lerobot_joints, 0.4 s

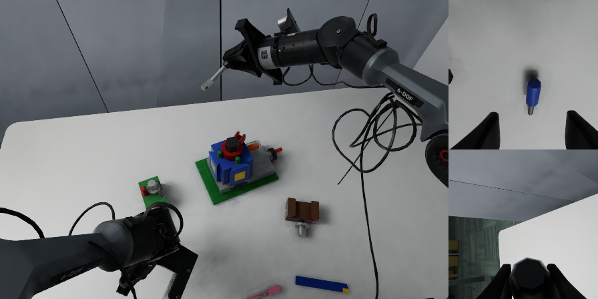R joints 16 120 -102 56 39 5, 520 -41 272, 50 71 -50, -9 -53 -84, 22. L joints -47 98 -40 30 45 46, 206 192 69, 18 31 -93, -88 47 -2, 45. Camera 10 48 710, 55 -8 -83, -14 -99 0
{"right_j1.pos": 16.3, "right_j2.pos": 120.1, "right_j3.pos": -102.2, "right_j4.pos": 55.6, "right_j5.pos": 38.6, "right_j6.pos": 4.8, "right_grip.pos": 22, "left_j1.pos": -47.2, "left_j2.pos": 98.2, "left_j3.pos": -39.9, "left_j4.pos": 30.3, "left_j5.pos": 45.3, "left_j6.pos": 46.2, "left_grip.pos": 45}

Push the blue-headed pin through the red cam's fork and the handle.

{"right_j1.pos": 16.3, "right_j2.pos": 120.1, "right_j3.pos": -102.2, "right_j4.pos": 55.6, "right_j5.pos": 38.6, "right_j6.pos": 4.8, "right_grip.pos": 0, "left_j1.pos": -48.0, "left_j2.pos": 99.0, "left_j3.pos": -39.1, "left_j4.pos": 31.7, "left_j5.pos": 45.0, "left_j6.pos": 46.9, "left_grip.pos": 44}
